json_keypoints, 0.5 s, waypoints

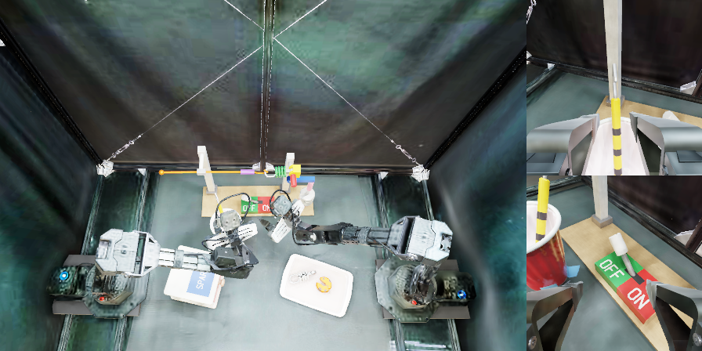R 229 -11 95, 52 68 -51, 80 -60 1, 61. L 188 125 163, 85 35 -41, 37 -93 -2, 29. Camera -210 14 1242, 45 -1 -89, 1 -100 2
{"right": {"points": [166.5, -93.4, 157.1, 196.3, 12.9, 95.0, 261.2, -35.6, 96.0]}, "left": {"points": [86.3, 83.3, 211.5, 196.6, 102.1, 161.9, 178.7, 147.3, 163.1]}}

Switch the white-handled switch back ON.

{"right": {"points": [202.5, -44.1, 106.7, 248.3, 64.4, 60.5, 307.1, 10.1, 60.8]}, "left": {"points": [74.6, 115.2, 249.9, 181.1, 107.3, 189.9, 174.3, 156.7, 192.1]}}
